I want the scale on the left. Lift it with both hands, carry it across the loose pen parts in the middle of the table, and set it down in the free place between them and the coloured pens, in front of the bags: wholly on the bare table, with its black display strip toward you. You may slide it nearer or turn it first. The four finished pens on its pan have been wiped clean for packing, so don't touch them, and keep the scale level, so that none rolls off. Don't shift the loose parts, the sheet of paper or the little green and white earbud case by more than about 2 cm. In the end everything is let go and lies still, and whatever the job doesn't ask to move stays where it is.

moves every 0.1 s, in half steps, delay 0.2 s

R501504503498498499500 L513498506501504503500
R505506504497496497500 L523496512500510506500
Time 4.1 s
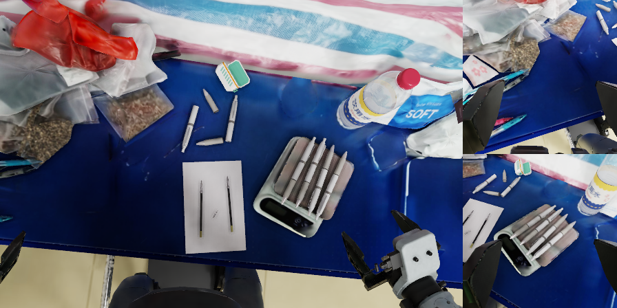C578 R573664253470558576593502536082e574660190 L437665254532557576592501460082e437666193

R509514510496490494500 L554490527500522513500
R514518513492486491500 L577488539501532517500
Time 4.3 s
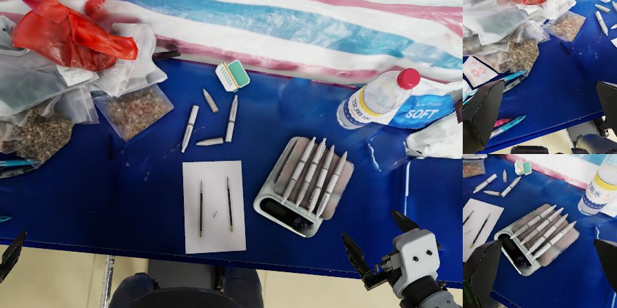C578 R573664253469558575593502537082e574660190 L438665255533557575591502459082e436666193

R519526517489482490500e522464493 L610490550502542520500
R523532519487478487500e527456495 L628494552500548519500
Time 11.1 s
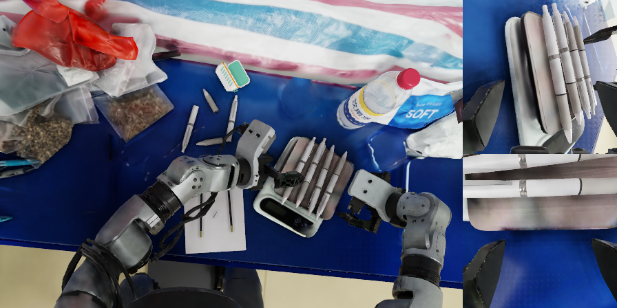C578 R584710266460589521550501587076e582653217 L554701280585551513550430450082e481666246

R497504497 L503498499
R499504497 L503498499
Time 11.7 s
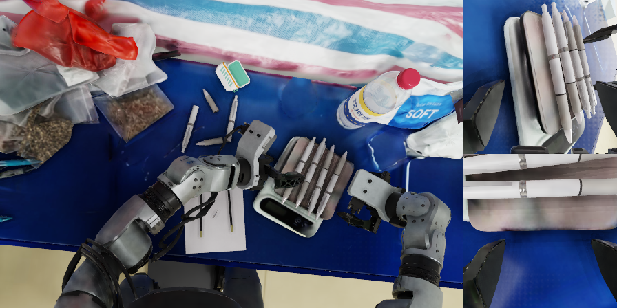C578 R584710266460589521550501587076e582653217 L554701280585551513550430449082e481666246

R498506495
R498504495
R498504495
R496504494
R491508497 L503502497
R485512499 L506506496
R485510501 L508508494
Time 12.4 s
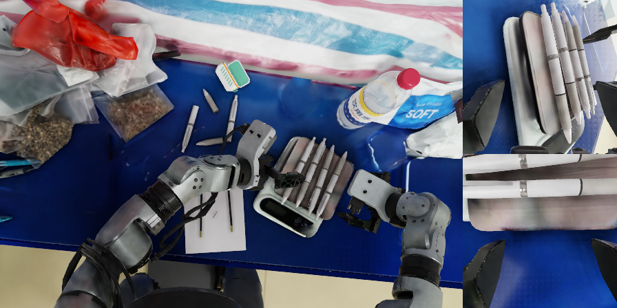C578 R584710266460589521550501587076e582653217 L554701280585551513550430449082e481666246

R485508499 L506510494
R484502505501496503500 L510506491499502497500
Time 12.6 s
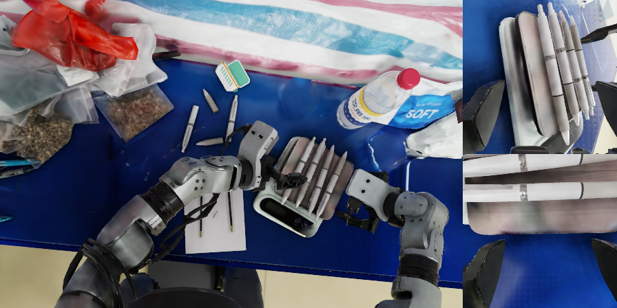C578 R583711266460589521550501587076e581653217 L555701279585551513550430449082e481666246

R479502506502496505500 L512502485496504494500
R473498512506494508500 L522496472492510491500
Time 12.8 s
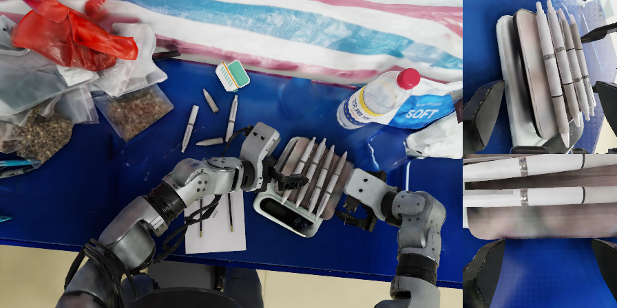C578 R582711266460589521550501587076e581653217 L556702279585551513549430448082e482666246

R461492521509492510500 L531488458492514487500
R456490525513490513500 L536482451491516484500
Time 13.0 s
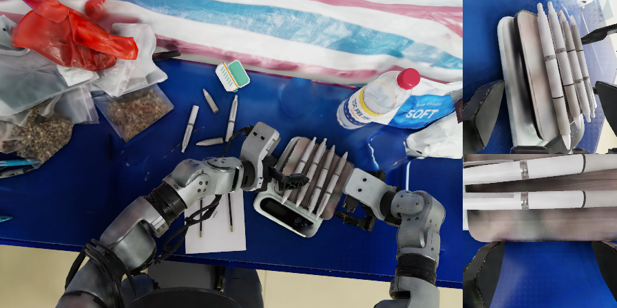C578 R582711266460589521550501587076e581653217 L556702279586550514549430448082e482666246

R452486530514490513500 L543474443489518482500
R452484530514488513500 L545460443487518481500
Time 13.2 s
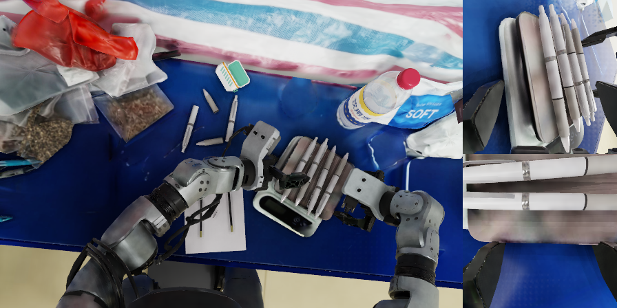C578 R582711266460589521550502587076e581653217 L556702280586549514549430448082e483666246

R452480528514488513500 L546446446488518479500
R455464527514488513500 L545428443488520479500
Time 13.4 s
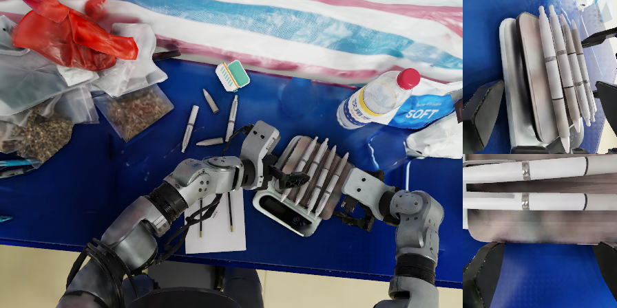C578 R581711266460589521550502587076e581653217 L556702280586549515549430448082e483666246

R455450527514490513500 L545410442489520477500
R457438527516490516500 L547400444492520474500
